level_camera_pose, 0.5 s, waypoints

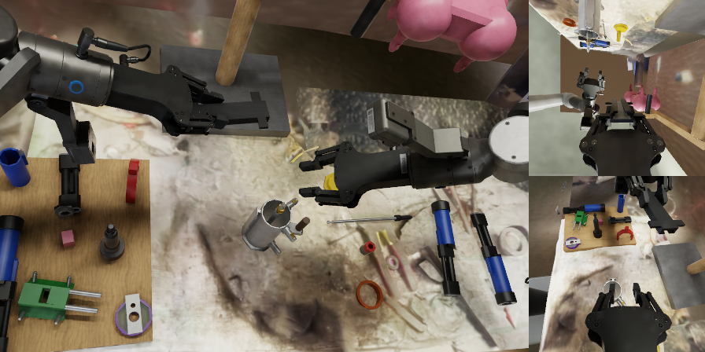R 212 501 274, -75 66 8, 2 -11 99, 32. L 66 443 323, 93 34 16, -20 8 98, 28. Camera 707, 25 85 46, 96 -28 0
R553625319425566508502489599032 L516611331593534516480508598028

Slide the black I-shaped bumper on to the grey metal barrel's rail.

R569650314415552507508499600032 L516607333590517540457549576000
